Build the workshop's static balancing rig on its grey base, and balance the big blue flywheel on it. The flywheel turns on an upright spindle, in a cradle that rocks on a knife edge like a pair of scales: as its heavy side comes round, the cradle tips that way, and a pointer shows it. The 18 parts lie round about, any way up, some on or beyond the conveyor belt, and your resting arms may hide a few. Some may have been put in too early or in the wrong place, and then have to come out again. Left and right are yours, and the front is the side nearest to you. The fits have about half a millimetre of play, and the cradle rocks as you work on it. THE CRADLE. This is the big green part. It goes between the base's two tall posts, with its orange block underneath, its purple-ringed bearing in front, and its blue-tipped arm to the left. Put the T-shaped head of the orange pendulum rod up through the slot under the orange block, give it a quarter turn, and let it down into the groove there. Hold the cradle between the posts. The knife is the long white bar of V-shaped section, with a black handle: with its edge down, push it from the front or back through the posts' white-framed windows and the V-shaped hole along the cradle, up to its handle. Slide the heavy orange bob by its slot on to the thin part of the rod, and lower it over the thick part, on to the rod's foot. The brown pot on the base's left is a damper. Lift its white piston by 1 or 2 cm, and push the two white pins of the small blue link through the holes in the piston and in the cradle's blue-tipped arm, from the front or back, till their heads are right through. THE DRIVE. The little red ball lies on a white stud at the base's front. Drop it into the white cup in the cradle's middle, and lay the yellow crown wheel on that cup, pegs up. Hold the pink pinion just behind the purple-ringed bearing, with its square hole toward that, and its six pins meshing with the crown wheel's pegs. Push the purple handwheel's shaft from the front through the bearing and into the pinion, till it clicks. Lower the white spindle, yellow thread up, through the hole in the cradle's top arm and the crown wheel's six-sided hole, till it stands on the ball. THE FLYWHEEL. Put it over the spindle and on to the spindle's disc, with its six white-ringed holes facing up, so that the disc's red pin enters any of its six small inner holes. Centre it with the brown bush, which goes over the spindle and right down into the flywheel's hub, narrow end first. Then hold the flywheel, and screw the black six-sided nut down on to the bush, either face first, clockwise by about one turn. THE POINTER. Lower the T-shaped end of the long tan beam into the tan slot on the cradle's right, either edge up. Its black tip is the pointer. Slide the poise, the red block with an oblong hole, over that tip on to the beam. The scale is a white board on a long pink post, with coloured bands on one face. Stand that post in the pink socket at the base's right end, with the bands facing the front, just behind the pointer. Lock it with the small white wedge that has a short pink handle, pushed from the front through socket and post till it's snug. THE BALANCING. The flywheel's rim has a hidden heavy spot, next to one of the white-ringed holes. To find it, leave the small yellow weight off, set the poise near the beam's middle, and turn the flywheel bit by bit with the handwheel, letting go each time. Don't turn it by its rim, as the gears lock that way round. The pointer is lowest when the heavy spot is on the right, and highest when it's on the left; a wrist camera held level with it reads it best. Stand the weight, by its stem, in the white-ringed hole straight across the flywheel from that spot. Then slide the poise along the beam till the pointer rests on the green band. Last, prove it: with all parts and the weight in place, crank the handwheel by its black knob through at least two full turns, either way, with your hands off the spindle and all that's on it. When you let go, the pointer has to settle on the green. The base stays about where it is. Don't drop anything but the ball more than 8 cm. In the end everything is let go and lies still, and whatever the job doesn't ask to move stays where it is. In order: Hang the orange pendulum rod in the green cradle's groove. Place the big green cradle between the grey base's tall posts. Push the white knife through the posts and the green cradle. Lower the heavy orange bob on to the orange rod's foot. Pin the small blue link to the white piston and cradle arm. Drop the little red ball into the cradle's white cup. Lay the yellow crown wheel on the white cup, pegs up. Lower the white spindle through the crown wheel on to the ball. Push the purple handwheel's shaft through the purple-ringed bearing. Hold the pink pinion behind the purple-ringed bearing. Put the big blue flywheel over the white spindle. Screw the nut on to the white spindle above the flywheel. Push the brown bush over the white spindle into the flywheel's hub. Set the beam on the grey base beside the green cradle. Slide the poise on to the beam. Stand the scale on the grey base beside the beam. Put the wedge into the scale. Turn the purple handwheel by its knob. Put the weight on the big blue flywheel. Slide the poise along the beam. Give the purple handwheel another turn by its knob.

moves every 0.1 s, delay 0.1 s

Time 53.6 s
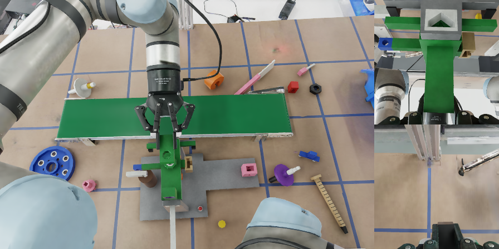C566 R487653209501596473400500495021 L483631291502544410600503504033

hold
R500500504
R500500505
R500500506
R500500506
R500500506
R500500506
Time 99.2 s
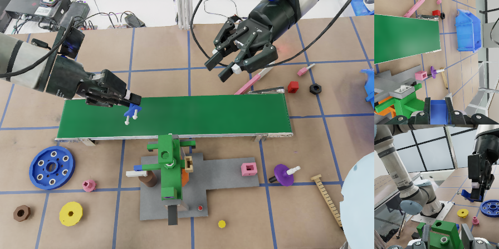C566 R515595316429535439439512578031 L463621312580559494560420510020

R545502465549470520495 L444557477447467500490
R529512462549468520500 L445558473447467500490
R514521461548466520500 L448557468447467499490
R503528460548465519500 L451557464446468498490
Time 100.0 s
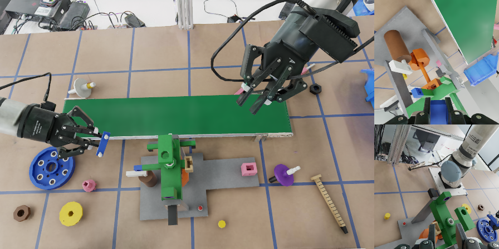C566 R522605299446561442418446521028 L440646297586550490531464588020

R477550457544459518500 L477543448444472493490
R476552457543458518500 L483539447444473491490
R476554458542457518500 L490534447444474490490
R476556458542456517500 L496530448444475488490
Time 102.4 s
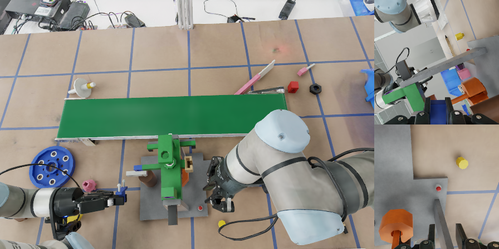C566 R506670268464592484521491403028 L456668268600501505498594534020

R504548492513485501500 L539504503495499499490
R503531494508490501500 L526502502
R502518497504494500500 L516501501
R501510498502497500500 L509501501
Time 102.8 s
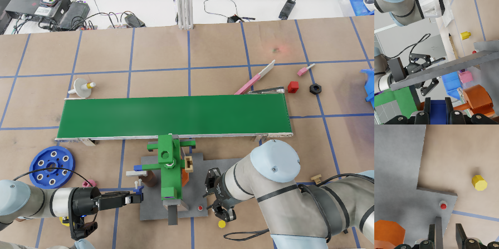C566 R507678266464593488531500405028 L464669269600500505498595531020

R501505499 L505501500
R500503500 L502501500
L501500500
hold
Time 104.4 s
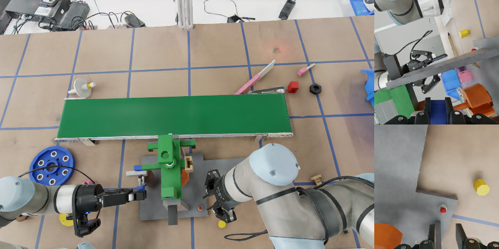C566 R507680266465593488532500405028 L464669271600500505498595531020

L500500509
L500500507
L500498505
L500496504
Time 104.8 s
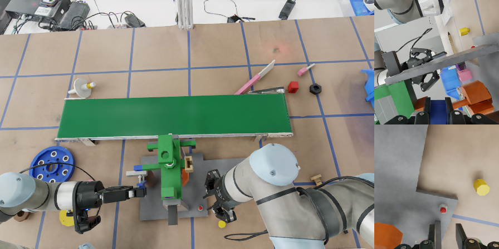C566 R507679266465593488532500405028 L464669273600500504498595530020

L500493503
L500491502
L500489502
L500488501
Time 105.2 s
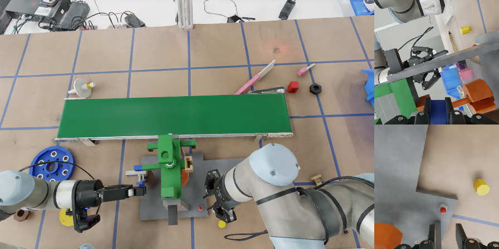C566 R507679266465593488532500405028 L464667273600500504498595530020

L500491501
L500494501
L500497501
hold
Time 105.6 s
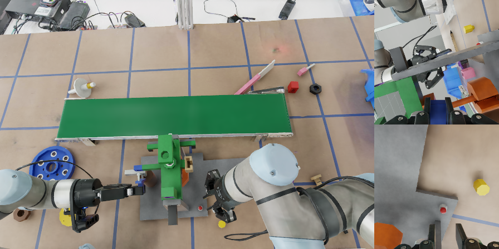C566 R507679266465593488532500405028 L464665273600500504498595530020

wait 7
L501499500497500499490
L501497500494500499490
L500496501491500499490
L500495501489500499490
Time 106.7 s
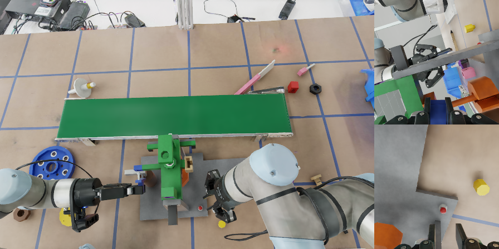C566 R507679266465593488532500405028 L464665274600500505499596527020

L500495502487500499490
L500495502487500499490
L500494502487500499490
L500494502487500499490
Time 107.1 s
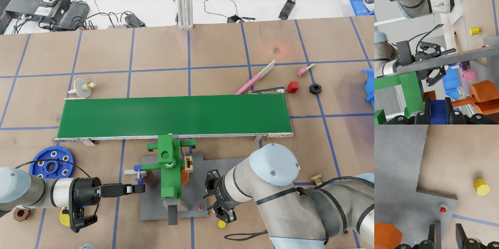C566 R507679266465593488532500405028 L464664274600500505500599516020

L500494502487500499490
L500494502486500499490
L500496501490500500490
L500497501493500500490
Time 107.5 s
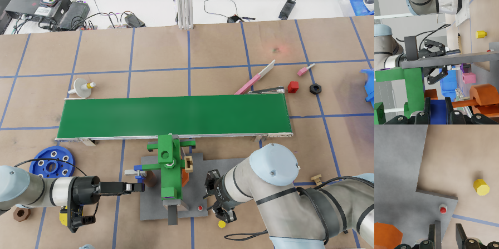C566 R507679266465593488532500405028 L464662275600499505500600507020

L500498500496500500490
hold
hold
hold
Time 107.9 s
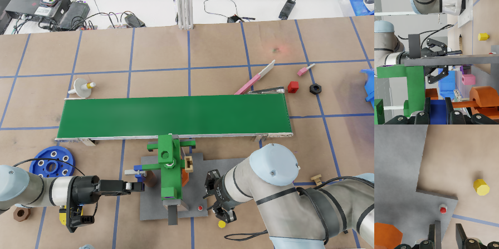C566 R507680266465593488532500405028 L464662275600500505500600503020

hold
L500500501
L500500502
L500500503499500500490
L500500504
L500500504
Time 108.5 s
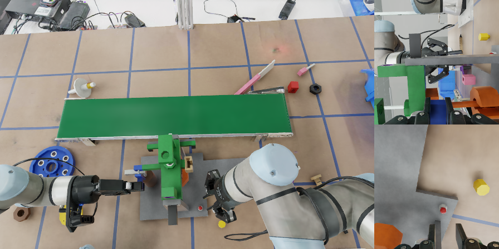C566 R507680266465593488532500405028 L464662275600500505500600503020

L500500504498500500490
L500500504
L500500504
L500500503
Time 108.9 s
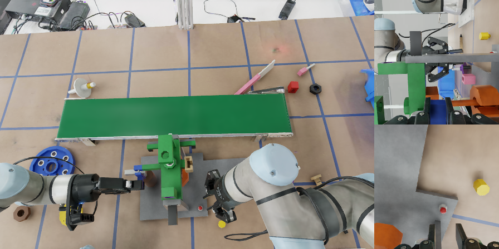C566 R507680266465593488532500405028 L464662276600500505500600502020

L500500503
L500500503499500500490
L500500504
L500500504498500500490
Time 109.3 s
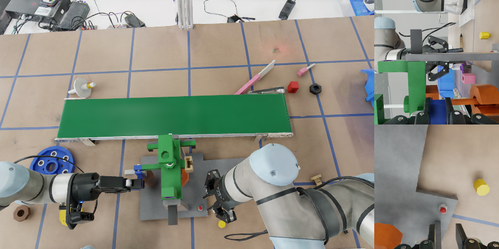C566 R507680266465593488532500405028 L464662277600500505500600501020

L500500503
L500500502
hold
hold
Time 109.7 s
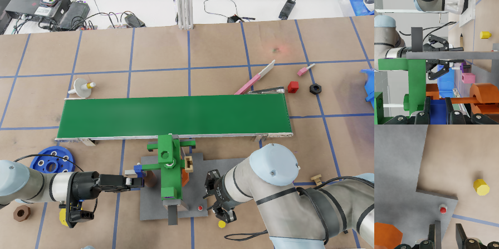C566 R507680266465593488532500405028 L464662277600500505500600500020

hold
L500500501500499500524
L500500501500499500524
L500500501500499500524
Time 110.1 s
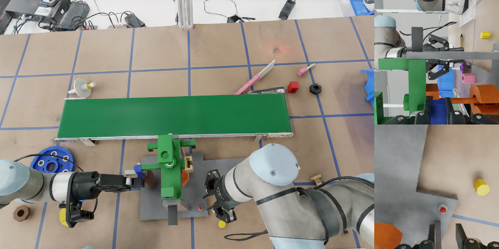C566 R507680266465593488532500405028 L464662278600500505500600499024

L500500500500500500524
L500500499500500500516
hold
hold
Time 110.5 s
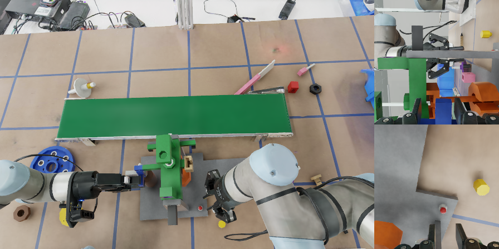C566 R507680266465593488532500405028 L464662278600500505500600499044

hold
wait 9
R499505499 L494500500
R497509499 L487500500
R493519498 L470500499
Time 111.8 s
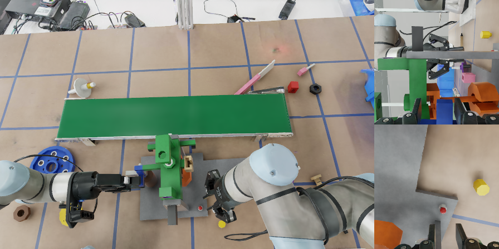C566 R507680266465593488532500405028 L463662278600500505500600499044

R489528496 L454500499501501500500
R489530496 L446504495503506509540
R489529496 L442507492505511517540
R490526496 L444512489507518529540
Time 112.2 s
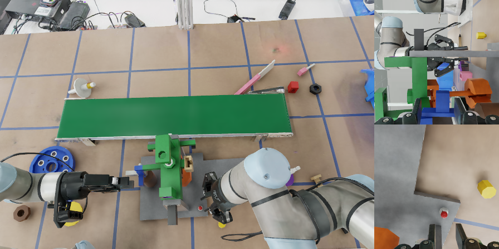C566 R504686266465593488532500405028 L453662277600503503497600501044

R491523496 L447516487509523539540
R492521496 L449518486511527546530
R492521496 L450520486512529549516
R493519497 L451520486513530551500
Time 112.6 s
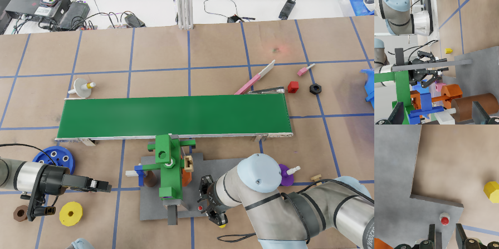C566 R502692265465593488532500405028 L441666273593535484467594512084

R494517497 L450519487513531552500
R496512498 L450518488513531552500
R498508499 L449517488514531552500
R499504499500500500472 L449517489514531552500
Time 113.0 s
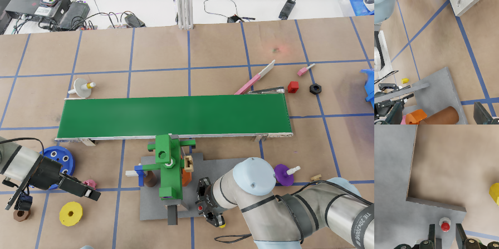C566 R501695264465593488532500405028 L428672269558575468435566537087

R499502499500500500472 L449516489514531552500
R500501499500500500472 L451516489513530551500
L451515490513530550500
R500501500500500500483 L456512492512527545500
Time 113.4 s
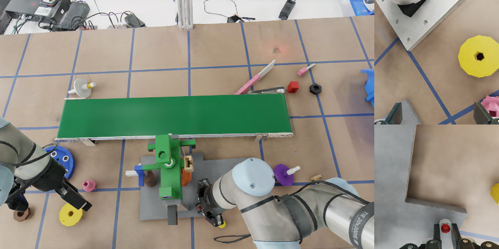C566 R501696264465593488532500405010 L416676265512594467426531560087

R500501500500500500490 L461510493511524540500
R500501500500500500490 L470507495509519531500
R500500500500500500490 L478505496507514523500
L486503497504509515500
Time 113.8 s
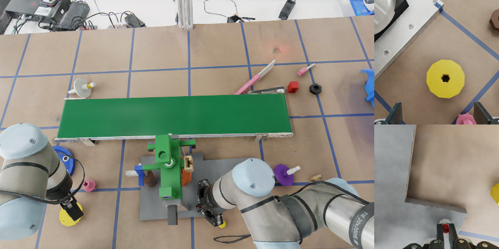C566 R501696264465593488532500405010 L408678264480595475433505574087

L492502498503505509500
L496501499501503505500
hold
hold
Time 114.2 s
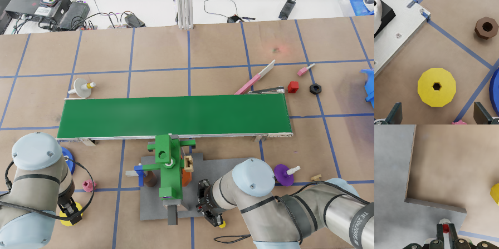C566 R501696264465593488532500405010 L406678264474594477435500576087

hold
hold
hold
hold
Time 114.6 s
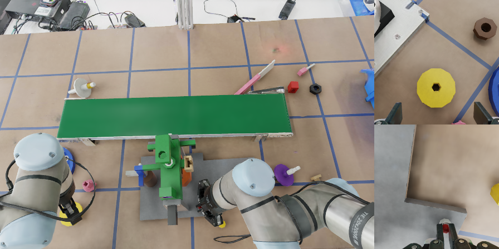C566 R501696264465593488532500405010 L406679264473594477436500577087

hold
R500494500 L499505499
R500487500 L497510497
R500473501 L494522494
R500461502500500501490 L490533492
R502442505499502504490 L489538491
R504427508497504507490 L489539491
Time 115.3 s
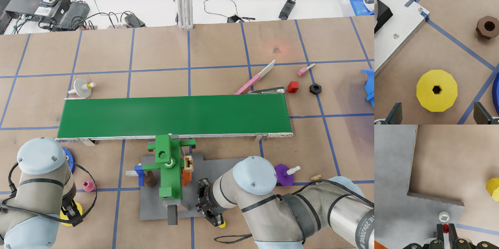C566 R501687264464592488532500405010 L404686262474594477436500577087

R505412511497507512490 L489536491
R506401513496509515490 L490534491
R499395517496512519490 L491529493
R493393521496513522490 L492524494
